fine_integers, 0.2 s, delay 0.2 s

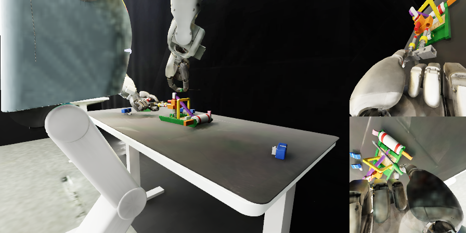R 368 -132 163, 49 -4 -87, -10 -100 -1, 10, tips -33 -87 197, -30 -101 197, -18 -75 101, 2 -78 93, 20 -85 82. L 452 172 72, 43 -90 2, 2 -1 -100, 21, tips -45 85 194, -44 114 195, -21 77 100, 0 79 94, 18 86 83. Camera -139 -683 200, 63 75 -19, 77 -64 0
36847,-13203,16283,30178,-1476,7952,1036,-3287,-8654,19720,-2982,-10097,19679,-1753,-7543,10147,224,-7765,9336,2003,-8479,8167,45193,17230,7152,-4248,19542,-19771,2121,-4462,8464,19413,-4360,11352,19456,-2056,7749,10003,-45,7916,9393,1790,8600,8269

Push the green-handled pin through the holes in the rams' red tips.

36017,-10761,16006,30293,-859,7987,0,-3288,-8651,19721,-2983,-10099,19680,-1754,-7543,10146,234,-7751,9350,2002,-8480,8167,45184,17232,7150,-4249,19556,-19766,0,-4464,8456,19418,-4362,11356,19457,-2055,7749,10003,-45,7916,9392,1788,8603,8267
